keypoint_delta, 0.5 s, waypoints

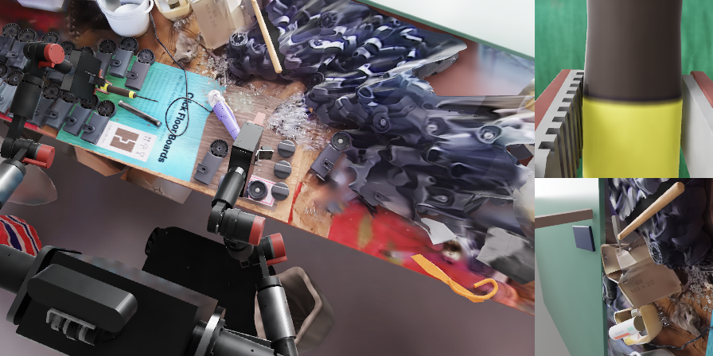R -24 894 356, 25 52 82, -20 85 -48, 70. L -563 1270 665, 32 94 12, -27 21 -94, 27. Camera 1304, 0 97 26, 100 0 0

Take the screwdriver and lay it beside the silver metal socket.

R500504501500500502497506495 L499505499498503491503499510
